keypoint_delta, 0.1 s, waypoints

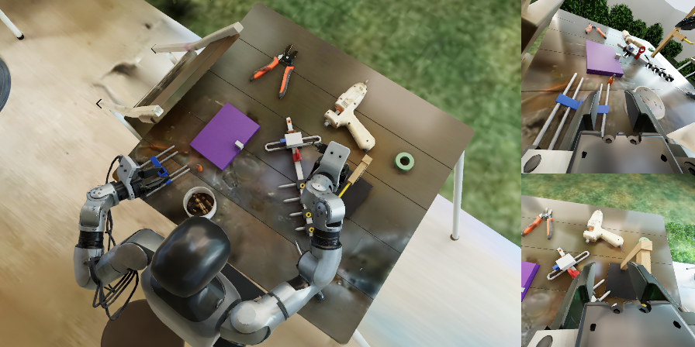R 176 1055 352, 39 64 66, 88 -4 -48, 46. L -274 1150 350, 80 34 48, 59 -34 -73, 37. Camera 1237, -1 96 29, 100 1 0

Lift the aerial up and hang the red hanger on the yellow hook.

R463528504473504502490498517 L459510494502492498510493492
